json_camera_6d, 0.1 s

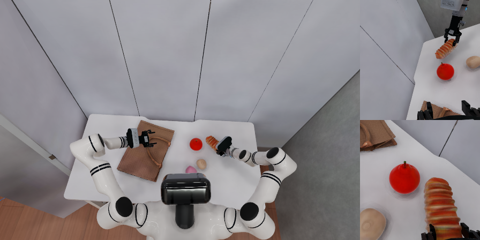R 259 177 1366, -22 -2 97, 72 -68 15, 49. L -153 104 1235, 70 -5 71, 16 98 -9, 55. Camera 1351, 2 -52 -85
{"right": {"position": [0.259, 0.177, 1.366], "rotation": [-0.656, -0.737, -0.162, 0.721, -0.675, 0.154], "gripper": 0.049}, "left": {"position": [-0.153, 0.104, 1.235], "rotation": [0.690, -0.181, -0.701, 0.164, 0.982, -0.092], "gripper": 0.055}}

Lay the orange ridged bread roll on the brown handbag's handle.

{"right": {"position": [0.256, 0.154, 1.342], "rotation": [-0.658, -0.732, -0.176, 0.718, -0.681, 0.144], "gripper": 0.030}, "left": {"position": [-0.142, 0.108, 1.236], "rotation": [0.701, -0.151, -0.697, 0.116, 0.988, -0.098], "gripper": 0.055}}
